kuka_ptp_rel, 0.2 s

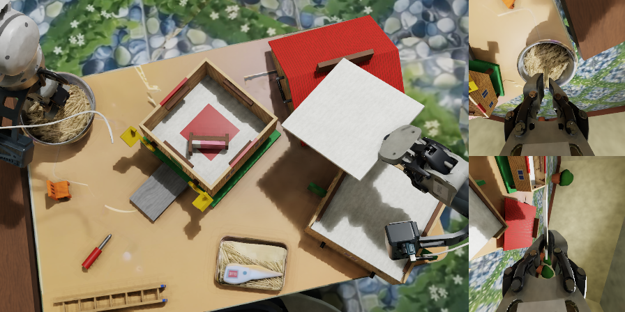R joints -54 11 5 -130 -120 21 3, 345 -229 196, 73 61 -30, 23 20 95, 5. L joints -7 -75 61 -59 139 11 46, 513 248 81, 0 0 -100, 50 87 0, 7. Camera 164 8 949, 25 -4 -97, -14 -99 0

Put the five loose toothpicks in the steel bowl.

R: GRIP(0.0)
L: PTP_REL {A1 1.58, A2 -0.57, A3 -0.13, A4 1.64, A5 0.13, A6 0.18, A7 -0.27}
L: GRIP(0.0)
